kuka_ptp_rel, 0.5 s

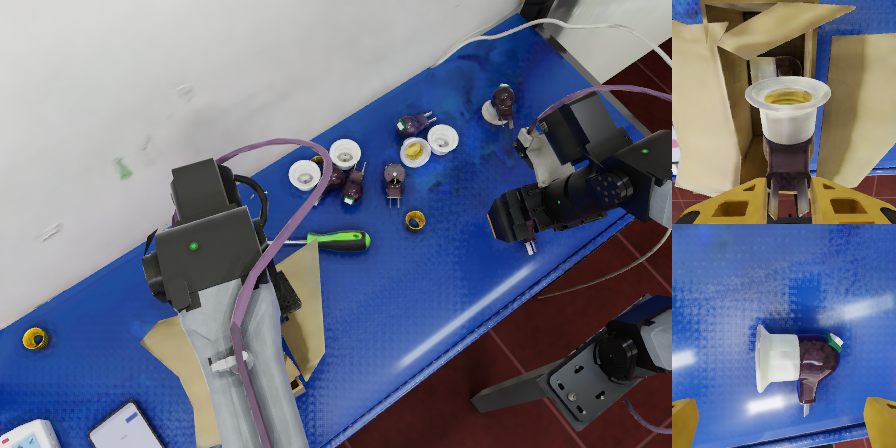R joints -7 68 38 -46 -4 10, 221 -247 77, 25 3 -97, -29 -95 -11, 82. L joints -16 96 88 -81 -3 -12, 292 153 187, 4 4 -100, -6 -100 -4, 17. Camera 129 149 816, 30 -21 -93, -58 -82 0

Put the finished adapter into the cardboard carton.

R: PTP_REL {A1 0.26, A2 1.12, A3 1.17, A4 -2.21, A5 -1.77, A6 0.79}
L: PTP_REL {A1 0.08, A2 0.25, A3 0.22, A4 -0.17, A5 0.18, A6 0.00}
L: GRIP(0.5)
